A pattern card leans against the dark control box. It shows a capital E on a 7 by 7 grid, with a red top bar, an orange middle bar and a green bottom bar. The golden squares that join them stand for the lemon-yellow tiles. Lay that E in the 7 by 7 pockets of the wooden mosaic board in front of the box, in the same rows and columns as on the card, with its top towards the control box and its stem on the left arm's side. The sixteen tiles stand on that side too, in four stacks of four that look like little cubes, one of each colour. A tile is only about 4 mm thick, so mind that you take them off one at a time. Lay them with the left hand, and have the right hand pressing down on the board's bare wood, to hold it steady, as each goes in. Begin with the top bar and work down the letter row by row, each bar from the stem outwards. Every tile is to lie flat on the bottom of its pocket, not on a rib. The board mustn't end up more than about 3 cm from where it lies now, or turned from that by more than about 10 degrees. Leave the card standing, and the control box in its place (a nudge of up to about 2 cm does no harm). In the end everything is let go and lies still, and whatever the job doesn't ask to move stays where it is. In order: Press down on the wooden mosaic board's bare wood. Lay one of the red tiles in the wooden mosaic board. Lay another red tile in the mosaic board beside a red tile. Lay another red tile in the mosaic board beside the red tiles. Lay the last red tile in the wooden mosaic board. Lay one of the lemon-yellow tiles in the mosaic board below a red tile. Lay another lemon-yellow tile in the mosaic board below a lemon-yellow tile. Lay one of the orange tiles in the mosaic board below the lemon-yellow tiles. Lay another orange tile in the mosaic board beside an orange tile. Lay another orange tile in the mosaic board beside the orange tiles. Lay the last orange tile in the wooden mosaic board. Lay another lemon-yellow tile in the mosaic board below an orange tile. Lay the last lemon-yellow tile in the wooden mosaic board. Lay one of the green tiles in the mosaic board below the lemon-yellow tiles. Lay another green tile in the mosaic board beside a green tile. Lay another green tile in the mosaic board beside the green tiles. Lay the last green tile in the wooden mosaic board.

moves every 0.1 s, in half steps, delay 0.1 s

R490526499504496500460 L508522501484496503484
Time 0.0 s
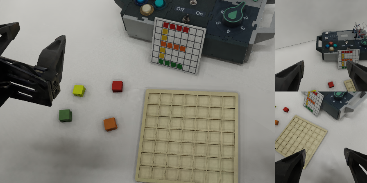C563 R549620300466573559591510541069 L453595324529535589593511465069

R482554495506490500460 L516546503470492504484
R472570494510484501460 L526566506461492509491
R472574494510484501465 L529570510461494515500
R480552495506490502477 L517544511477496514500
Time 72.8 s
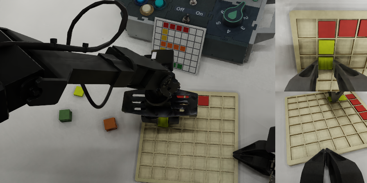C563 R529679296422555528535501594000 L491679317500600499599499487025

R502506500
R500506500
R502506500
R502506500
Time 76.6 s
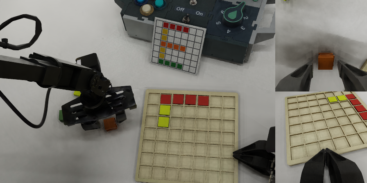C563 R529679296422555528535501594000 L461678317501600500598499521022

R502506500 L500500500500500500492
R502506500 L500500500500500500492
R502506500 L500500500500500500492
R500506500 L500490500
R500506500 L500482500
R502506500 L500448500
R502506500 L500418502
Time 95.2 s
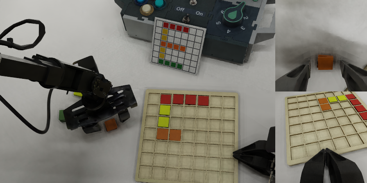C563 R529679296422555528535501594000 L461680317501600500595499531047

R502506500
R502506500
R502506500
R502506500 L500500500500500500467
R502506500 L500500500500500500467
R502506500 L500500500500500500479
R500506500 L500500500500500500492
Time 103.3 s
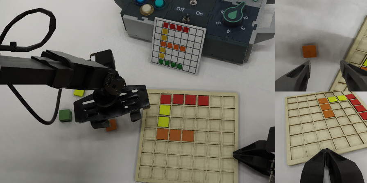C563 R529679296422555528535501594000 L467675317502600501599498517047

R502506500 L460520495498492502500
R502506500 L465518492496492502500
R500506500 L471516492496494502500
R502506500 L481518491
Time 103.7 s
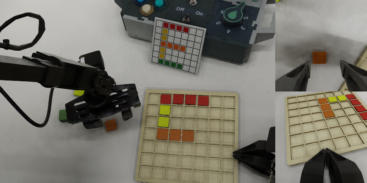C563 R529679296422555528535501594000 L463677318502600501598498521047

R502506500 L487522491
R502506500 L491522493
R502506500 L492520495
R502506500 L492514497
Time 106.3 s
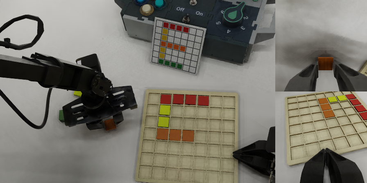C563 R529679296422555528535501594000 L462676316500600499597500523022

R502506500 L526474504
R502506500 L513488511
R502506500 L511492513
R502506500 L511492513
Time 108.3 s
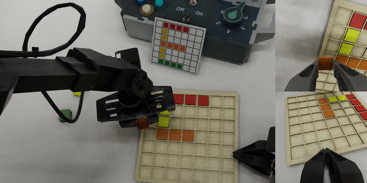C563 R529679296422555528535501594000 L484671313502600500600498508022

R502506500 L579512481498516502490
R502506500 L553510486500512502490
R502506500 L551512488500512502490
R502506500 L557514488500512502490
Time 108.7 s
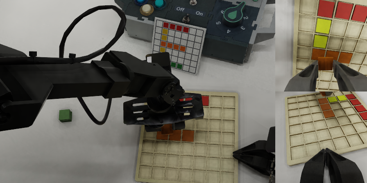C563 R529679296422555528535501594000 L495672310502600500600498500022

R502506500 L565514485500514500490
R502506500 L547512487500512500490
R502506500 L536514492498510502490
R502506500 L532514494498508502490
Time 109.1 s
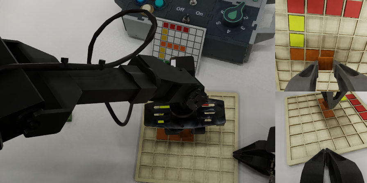C563 R529679296422555528535501594000 L505674308502600499600498493022

R500506500 L532514494500510502490
R502506500 L530512494500510500490
R502506500 L524510494500508500490
R502506500 L518508497500506500490
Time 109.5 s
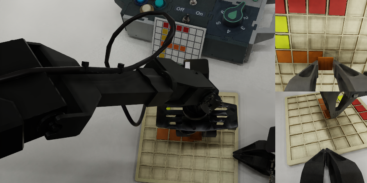C563 R529679296422555528535501594000 L510675307501600499599499489022

R502506500 L512512497
R502506500 L506516502
R502506500 L504518502
R502506500 L504516504
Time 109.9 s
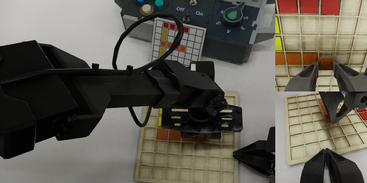C563 R529679296422555528535501594000 L511677307501600499599499488022

R502506500 L504510504
R502506500 L502506502
R502506500
R502506500
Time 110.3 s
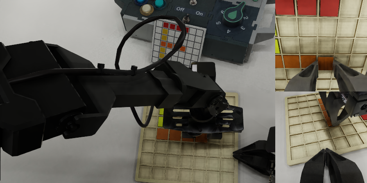C563 R529679296422555528535501594000 L512678307501600499599499488022

R502506500
R502506500
R502506500
R502506500
R502506500
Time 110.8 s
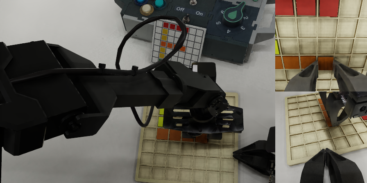C563 R529679296422555528535501594000 L512679307501600499599499487022

R502506500 L500500500500500500514
R502506500 L500500500500500500506
R502506500
R502506500
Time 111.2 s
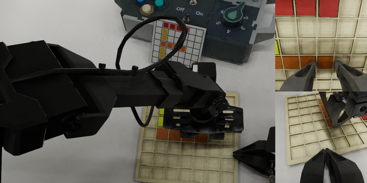C563 R529679296422555528535501594000 L512679307501600499599499487028

R502506500
R502506500
R502506500
R502506500 L500490500
R502506500 L500480500
R502506500 L475472512500502500520
R500506500 L452466525502506498520
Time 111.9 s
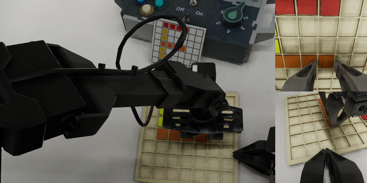C563 R529679296422555528535501594000 L512677307501600499599499485036

R502506500 L426472533500504500512
R502506500 L414480536
R502506500 L426486529500500500500
R502506500 L428488527
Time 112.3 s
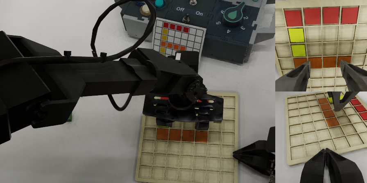C563 R529679296422555528535501594000 L500673313501600499598499482047

R502506500 L424490527500502500500
R502506500 L416490530
R502506500 L414492532500500500500
R502506500 L414496530500502500500
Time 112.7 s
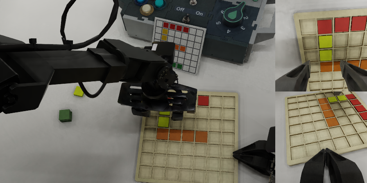C563 R529679296422555528535501594000 L487672319501600499598499479047

R502506500 L414496530
R502506500 L435498519
R502506500 L435500519500500500500
R502506500 L429500521
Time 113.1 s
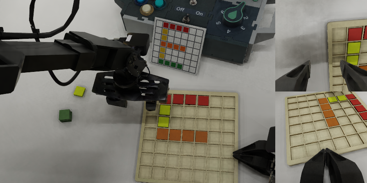C563 R529679296422555528535501594000 L476672324501600500597499476047

R502506500 L418502528498500500500
R502506498 L433500519
R502506500 L435502517500500500500
R502506500 L433504519
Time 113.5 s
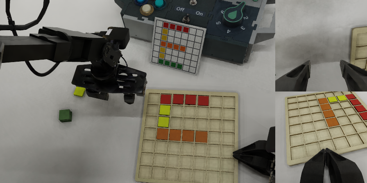C563 R529679296422555528535501594000 L465672330501600500597499474047

R502506500 L420506526500500500500
R502506500 L414510528498500500500
R502506500 L419514524
R502506500 L432514525498500500500
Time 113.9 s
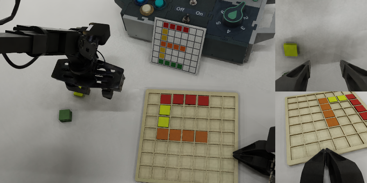C563 R529679296422555528535501594000 L452673334501600499596499471047

R502506500 L457508517
R502506500 L465510514
R502506500 L467512510500500500500
R502506500 L465512512
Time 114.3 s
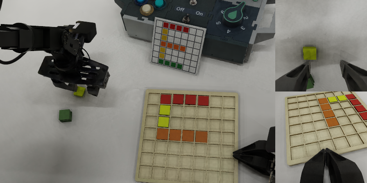C563 R529679296422555528535501594000 L445675337501600499595499470047

R502506500 L469512512500498500500
R502506500 L475510510
R502506500 L480508507
R502506500 L486510505
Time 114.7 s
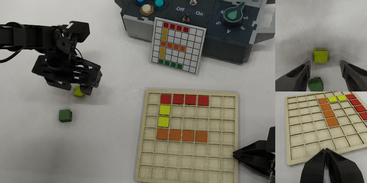C563 R529679296422555528535501594000 L441676339500600499595499469047

R502506500 L492514507
R502506500 L494516506
R502506500 L494516506
R502506498 L494510504
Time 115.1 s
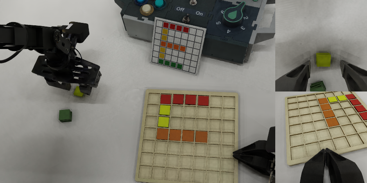C563 R529679296422555528535501594000 L441679340500600499595499469047

R502506500 L494506502
R502506500 L494502502
R502506498 L494502500
R502506500 L494500500
R502506500 L494502500
R502506500 L496500500
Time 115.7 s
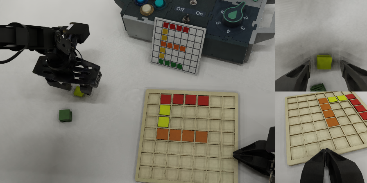C563 R529679296422555528535501594000 L440679340501600499595499470047

R502506500
R502506500
R502506500
R502506500 L498500500500502500467
R502506500 L500500500500502500467
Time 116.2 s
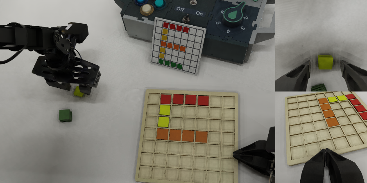C563 R529679296422555528535501594000 L440679340501600499595499470036

R502506498 L500500500500502500479
R502506500 L500500500500500500492
R502506500 L500500500500500500492
R502506500 L500500500500500500492
R502506500 L500492500
R502506500 L500482500
R502506500 L500448500
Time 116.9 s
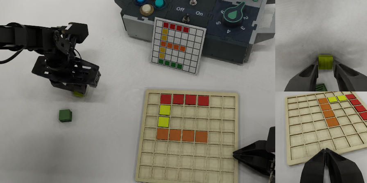C563 R529679296422555528535501594000 L440679340501600499595499470022

R502506500 L500416502
R502506500 L500434502
R502506500 L500464502
R502506500 L500486504
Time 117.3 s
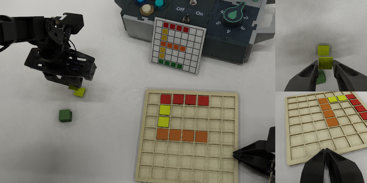C563 R529679296422555528535501594000 L440670340501600498595499470022

R502506498 L500490504
R502506500 L500492504
R502506500 L500492506
R502506500 L500494504
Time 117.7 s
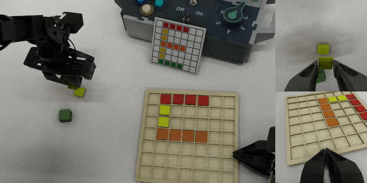C563 R529679296422555528535501594000 L440669340501600499595499470022

R502506500 L500496504
R502506500
R502506500
R502506500
R502506500
R502506500
R502506500 L521498485500498500490
R502506500 L542496467500494500490
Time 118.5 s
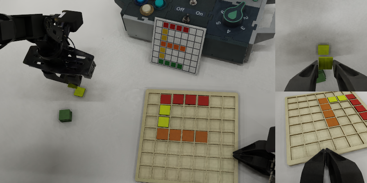C563 R529679296422555528535501594000 L440668341501600500596499471022

R502506500 L561500450
R502506500 L570508439498498500490
R502506500 L554510446
R502506500 L554510444496498500490
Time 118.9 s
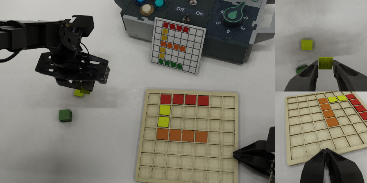C563 R529679296422555528535501594000 L451668334501600501597499475022

R502506500 L558512442496496502490
R502506500 L560514440
R502506500 L564516437498500500490
R502506500 L562516436498498500490
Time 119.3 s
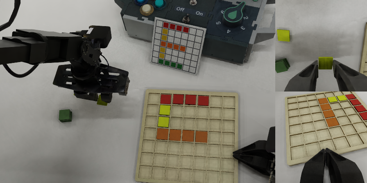C563 R529679296422555528535501594000 L461669326501600501598499478022

R502506500 L562516436
R502506500 L562518434496498502490
R502506500 L562520434
R502506500 L558522436496498502490
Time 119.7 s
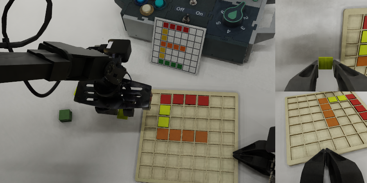C563 R529679296422555528535501594000 L473670318502600501598498482022

R502506500 L556528434496498502490
R502506500 L548528437496498504490
R502506500 L542528441494500504490
R502506500 L521522458494502504490
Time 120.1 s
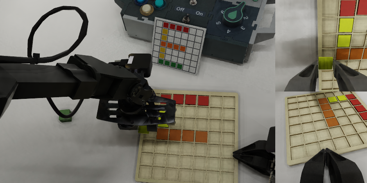C563 R529679296422555528535501594000 L483672309503600501599498485022

R502506500 L516520467496500504490
R502506500 L518520471
R502506500 L522520468496500504490
R502506500 L520518473
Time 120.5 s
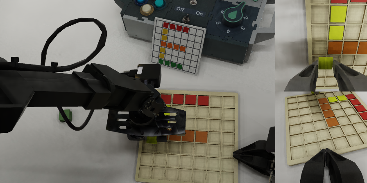C563 R529679296422555528535501594000 L487674305502600500599498486022

R502506500 L514516477498500502490
R502506500 L511514481
R502506500 L507518487
R502506500 L503522492
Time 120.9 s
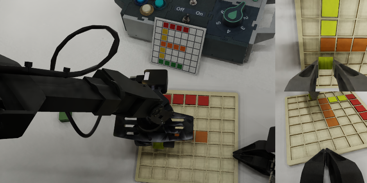C563 R529679296422555528535501594000 L489675303502600500599498487022

R502506500 L504524494
R502506500 L502522494
R502506500 L501516492
R502506500 L499512492
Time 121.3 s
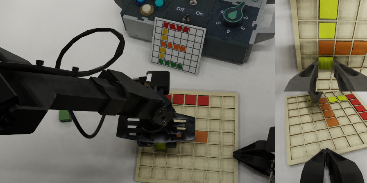C563 R529679296422555528535501594000 L490678304502600500599498487022

R502506500 L499510490
R502506500 L497510490
R502506500 L497510490
R502506500 L497510490
R502506500 L497506492
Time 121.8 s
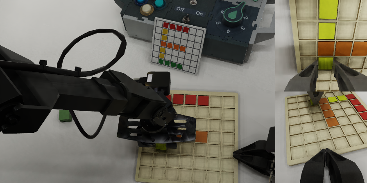C563 R529679296422555528535501594000 L490678303501600500599499487022

R502506500 L498504494
R502506500 L498502496
R502506500 L498502496
R502506500 L498502496
R502506500 L498502496
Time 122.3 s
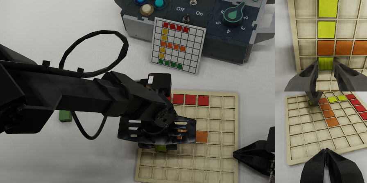C563 R529679296422555528535501594000 L490679303501600499599499486022

R502506500
R502506500
R502506500
R502506500
R502506500
R502506500 L498498500
R502506500 L498498500
R502506500 L498498500
R502506500 L498500500
R502506500
R502506500
R502506500
R502506500
R502506500
R502506500
R502506500
R502506500 L500498500500500500514
